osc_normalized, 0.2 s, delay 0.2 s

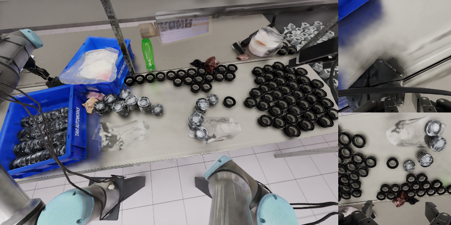R 378 -359 420, 48 3 -88, -1 100 2, 87. L 655 825 47, 0 0 -100, 27 96 0, 31. Camera 123 1 651, 43 1 -90, 1 -100 -1

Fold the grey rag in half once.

[0.000, 0.000, 0.000, 0.000, 0.000, 0.000, -0.99, -0.002, 0.001, 0.201, 0.000, 0.000, 0.000, -1.00]
